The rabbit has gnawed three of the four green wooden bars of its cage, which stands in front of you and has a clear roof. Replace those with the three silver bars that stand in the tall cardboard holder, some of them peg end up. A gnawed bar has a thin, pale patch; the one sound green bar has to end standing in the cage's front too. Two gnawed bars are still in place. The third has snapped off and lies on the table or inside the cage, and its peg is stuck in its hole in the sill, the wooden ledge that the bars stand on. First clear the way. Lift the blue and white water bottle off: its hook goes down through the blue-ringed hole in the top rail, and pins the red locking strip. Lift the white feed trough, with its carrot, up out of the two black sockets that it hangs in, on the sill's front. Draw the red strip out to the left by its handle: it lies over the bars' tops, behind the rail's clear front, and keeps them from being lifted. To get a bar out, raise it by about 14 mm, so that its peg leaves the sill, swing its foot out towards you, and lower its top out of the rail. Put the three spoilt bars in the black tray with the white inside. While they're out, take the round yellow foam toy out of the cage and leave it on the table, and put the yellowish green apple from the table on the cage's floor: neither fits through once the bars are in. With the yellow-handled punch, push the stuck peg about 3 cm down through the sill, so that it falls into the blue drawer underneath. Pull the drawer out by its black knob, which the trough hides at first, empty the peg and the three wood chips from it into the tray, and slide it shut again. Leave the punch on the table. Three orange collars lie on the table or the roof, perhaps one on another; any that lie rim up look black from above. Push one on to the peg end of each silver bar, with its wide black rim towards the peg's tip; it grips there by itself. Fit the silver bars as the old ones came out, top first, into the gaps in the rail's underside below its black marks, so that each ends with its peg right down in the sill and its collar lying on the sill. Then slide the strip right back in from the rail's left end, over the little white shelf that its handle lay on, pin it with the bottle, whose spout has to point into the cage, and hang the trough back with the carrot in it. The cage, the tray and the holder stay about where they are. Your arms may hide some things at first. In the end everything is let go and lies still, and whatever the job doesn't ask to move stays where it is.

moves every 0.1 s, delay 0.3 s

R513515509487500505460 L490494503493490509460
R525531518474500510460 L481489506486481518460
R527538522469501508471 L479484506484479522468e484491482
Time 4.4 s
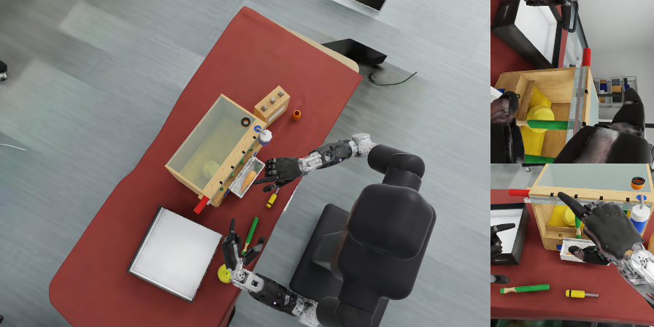C577 R511792302408526470471404506102e605820341 L502806268551495586423453543103e553823201

R525533521469502508488 L479484507484479522484e482489481
R523529519469503507500 L480485506483479522495
R520526518469503505500 L480484507484479521500
R517521517469505504500 L479484508484479521500
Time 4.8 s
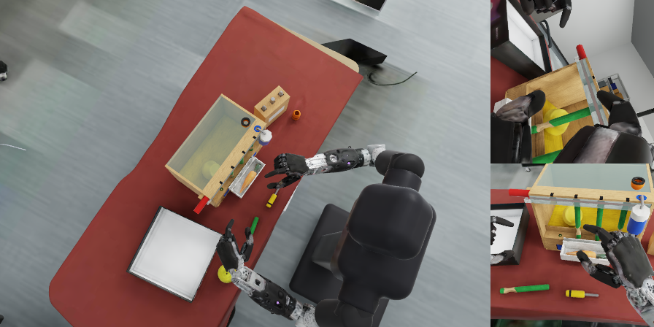C577 R520802308407500464485410540052e619826333 L494802270523522595425442532049e549821198

R515518517469506503500 L479484508484479522500
R512514516469507502500 L480483508484479522500
R510511516469508501500 L480483509484480522500
R507507516470510500500 L478485510484480521500
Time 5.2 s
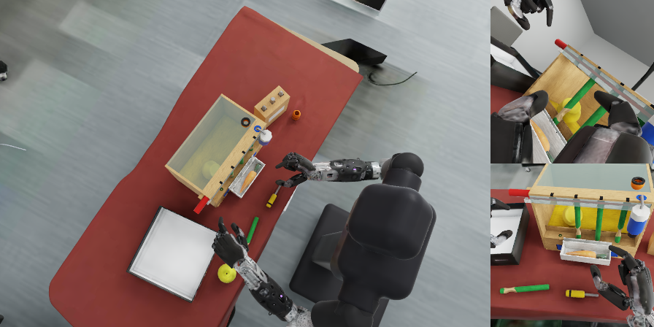C577 R528812316406477475495437578049e629828321 L484797273481547586436427526045e542818197

R504504518471512499500e499502459 L476487511484479521500
R499502523473517498500e490502455 L476497515489487514500
R495501527476521496500 L476507517495495506500
R488502533488524495500 L486506510499498502500
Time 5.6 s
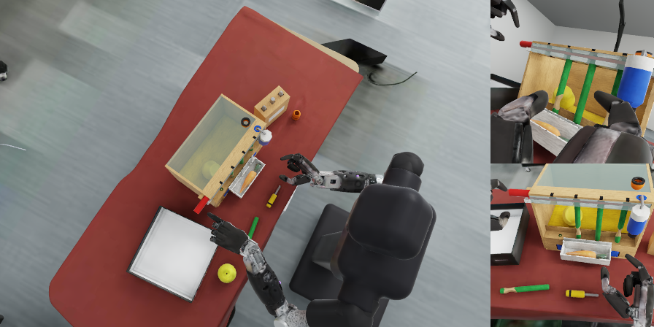C577 R532816323405470500507478597049e631830309 L474791276439552560453416527045e533813200

R481503537498525494500e456502479 L498501504
R477500528500515496500e459501489
R475497518499505499500 Le504504505
R485497509 Le504504505
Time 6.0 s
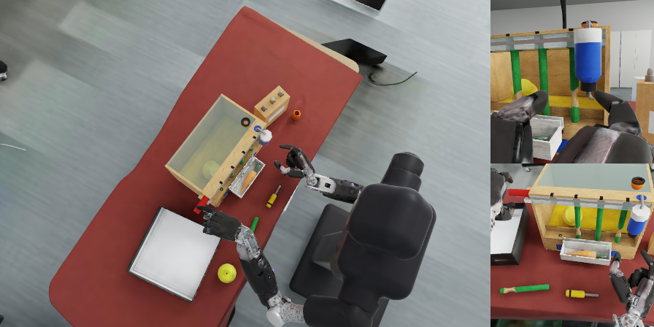C577 R528817335410480538538501592049e623831296 L467792281430550551459414529045e528810205

R496498502
hold
hold
R495499504
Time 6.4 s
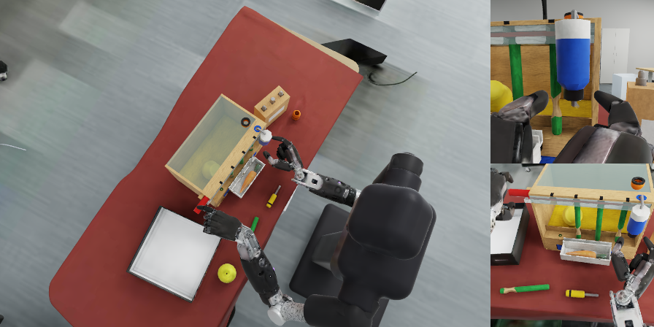C577 R521816342413482546546500589049e611831295 L467792281430550551459413529045e529811206

R489498507
R487497508
R487498508e485498501
R492499505e490498498
R498499501
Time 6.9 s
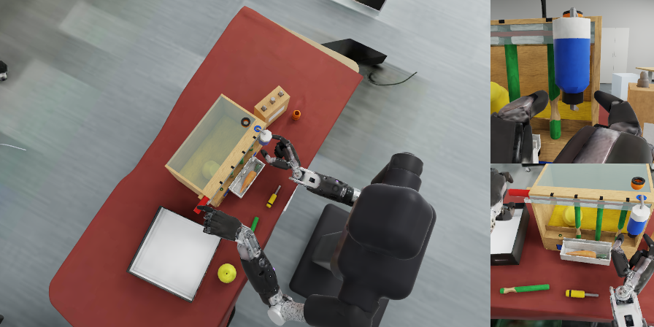C577 R518816344413483546547500588049e609831296 L467792281430550551459413529045e529811206

hold
hold
hold
hold
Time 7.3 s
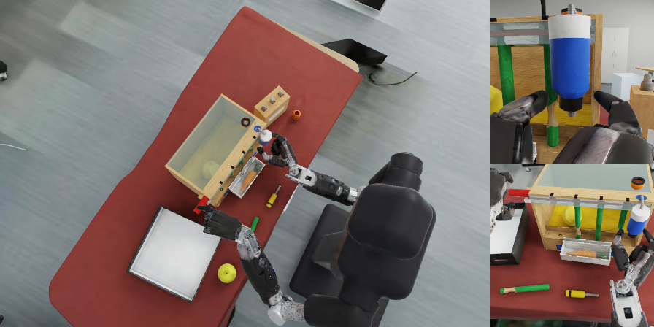C577 R516815345413483546547500588049e606831296 L467792281430550551459413529045e529811206

R500500500500500500460
R500500500500500500460
R500500500500500500482
R500500500500500500482
R500500500500500500482
hold
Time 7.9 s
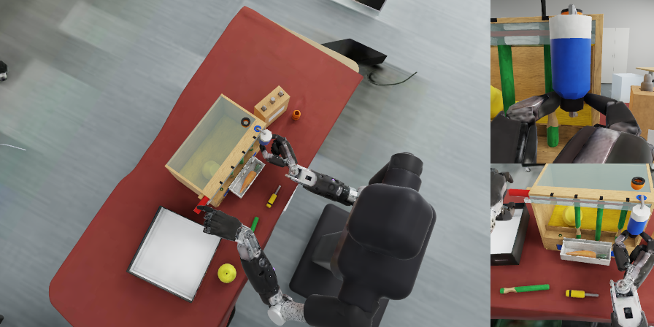C577 R516815345413483546547500589025e606831296 L467792281430550551459413529045e529811206

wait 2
R500493500
R500486500
R501481499
R501480499
R511488493500491501490
R521495486500482500490
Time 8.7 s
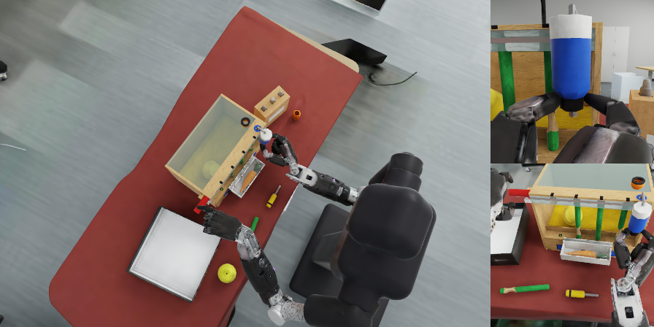C577 R516812345413483546547500588025e606831296 L467792281430550551459413529045e529811206

R527490494508485493490
R526480502515488489490
R520470513521495485490
R515464521526501482490
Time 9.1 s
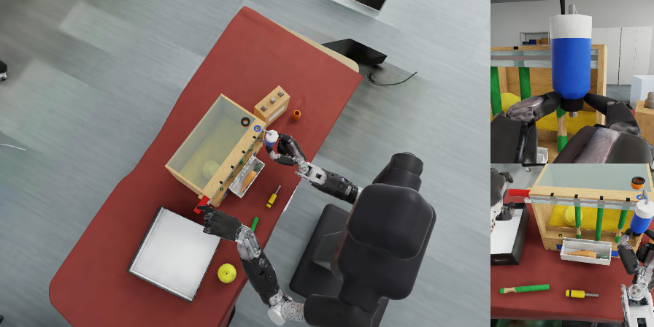C577 R522807342406484531532498595025e613831298 L467792281430550551459413529045e529811206

R510457525529501484490
R508457528529501484490
R501460531529501485490
R494462532530501485490
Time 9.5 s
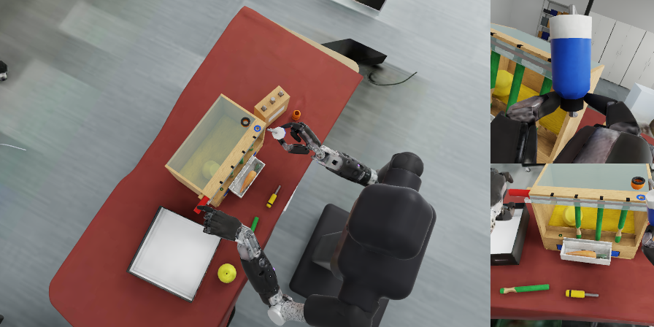C577 R530795348402500522521461590025e623830315 L467792281430550551459413529045e529811206

R481472531531502486490
R471480530531503487490
R458495524529503488490
R449504520529503489490
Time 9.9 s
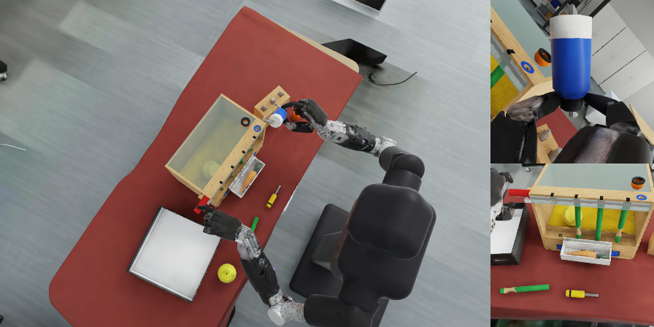C577 R528780361404513526507423564025e622820342 L467792281430550551459413529045e529811206

R447513514525504490490
R448516510523504493490
R465519502514502496490
R483518499505501498490
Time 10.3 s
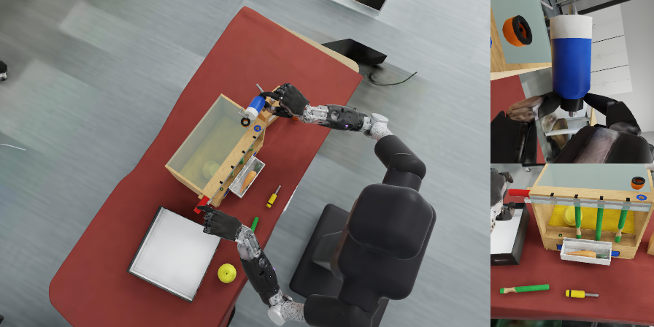C577 R510779371409516537494403525025e611808356 L467792281430550551459413529045e529811206

R493514499
R498510499
R500505499
R500503500
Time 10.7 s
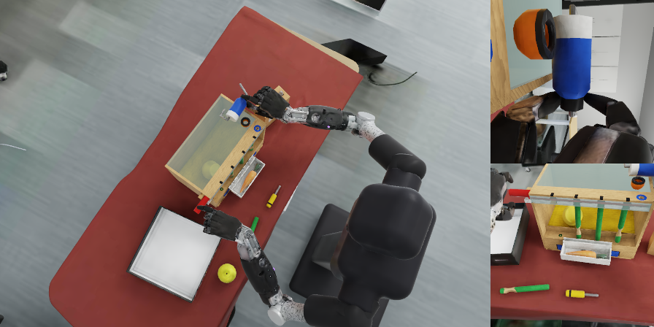C577 R498787373411514543488401509025e601806357 L467792281430550551459413529045e529811206

hold
hold
hold
hold
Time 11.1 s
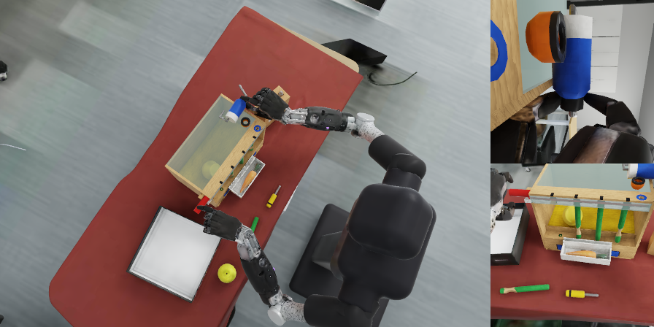C577 R498788372411513543489401508025e600806356 L467792281430550551459413529045e529811207

hold
L495503504
L491506507
L490507509
L490507509
L494504506
L498500502
hold
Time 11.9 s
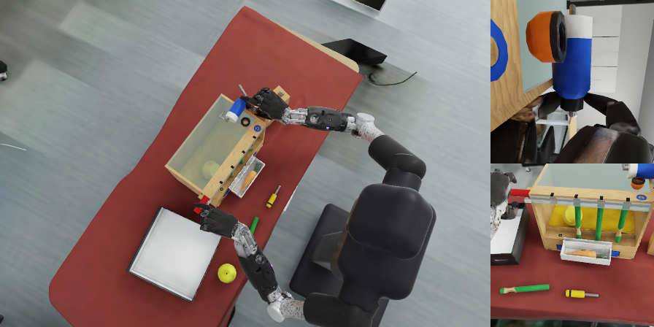C577 R498788372411513543489401508025e600806356 L464795283430550551459413529045e528811209

hold
hold
R500500500500500500540 L500499501500500500460
R499500500500500500540 L500500501500500500460
R499499500500500500540 L500500500500500500488
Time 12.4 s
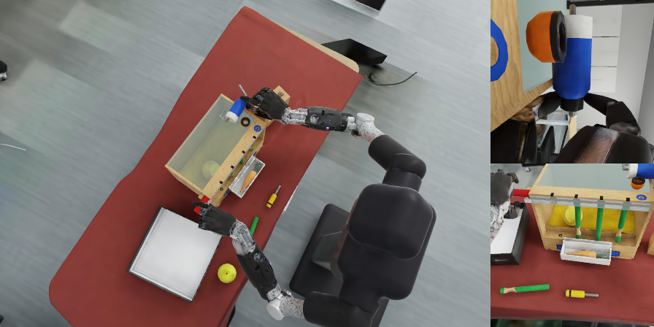C577 R498788372411513543489401508025e600806356 L463796284430550551459414529045e528810210

R500496500500500501534 L500500500500500501488
R511494496500500501523 L495500493500500501488
R521492492500500501510 L489500485
R532497490498495500500 L480500473
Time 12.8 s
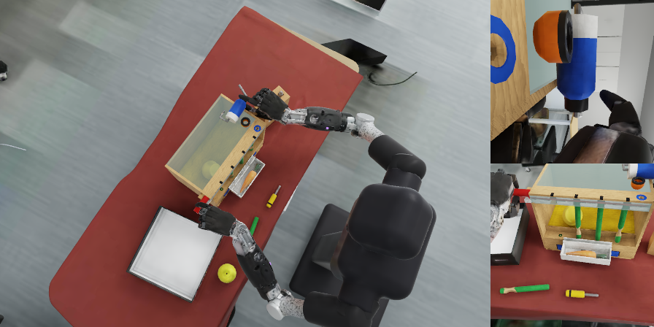C577 R498790372411515543488401508066e601806356 L463796284430550551459414529017e528810210

R540502487496490498500 L476499466
R544510478493484494500 L472499460
R544515468489479491500 L471499458
R534517458488481487500 L470499456
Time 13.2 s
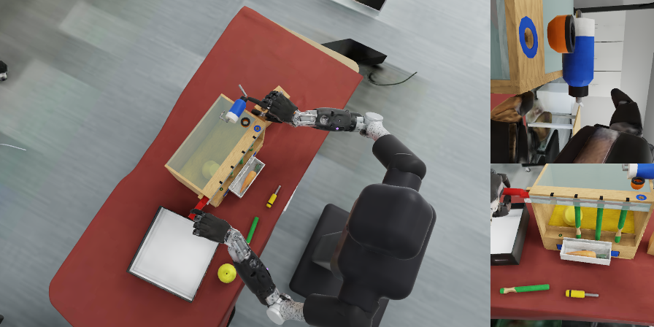C577 R508790368409517537486402511080e611807357 L458796278430550552460413529017e528810206

R525517451488483485500 L469499456
R511517446488485484500 L469499456
R500517445489489483500 L470499457
R487516445489493484500 L471499458
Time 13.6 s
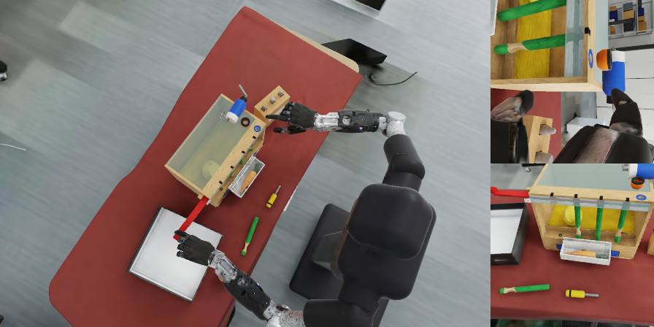C577 R523798353407537507465409521080e627806357 L446796261431550552460413529017e526807199

R478517448489497483500 L471498458
R467519458489502484500 L470498458
R458521466489506485500 L470498458
R458525481491509488500 L471497458
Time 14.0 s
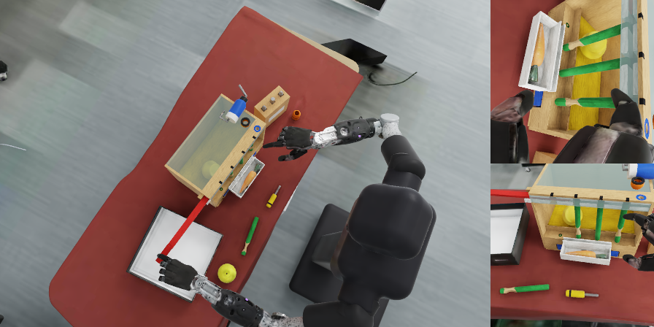C577 R522808330422561486438427530080e621808355 L434796244430550551460413529017e524802194

R460527493494511492500 L471497458
R476528499497507496500 L477487467501498499490
R489526499 L483477475502498498490
R497515501 L501473500503500499490
